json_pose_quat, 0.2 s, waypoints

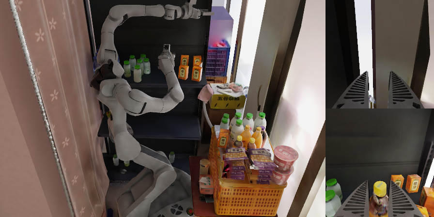R 516 460 784, 48 84 -26, 87 -50 0, 54. L 782 381 1086, 97 17 -16, 17 -98 0, 58. Camera -281 -1383 1661, 31 77 -56, 93 -37 0
{"right": {"position": [0.516, 0.460, 0.784], "rotation": [0.304, -0.685, -0.397, -0.529], "gripper": 0.054}, "left": {"position": [0.782, 0.381, 1.086], "rotation": [0.055, -0.758, -0.067, -0.647], "gripper": 0.058}}

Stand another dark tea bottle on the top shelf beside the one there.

{"right": {"position": [0.491, 0.405, 0.804], "rotation": [0.303, -0.688, -0.396, -0.528], "gripper": 0.056}, "left": {"rotation": [0.057, -0.758, -0.071, -0.646], "gripper": 0.059}}
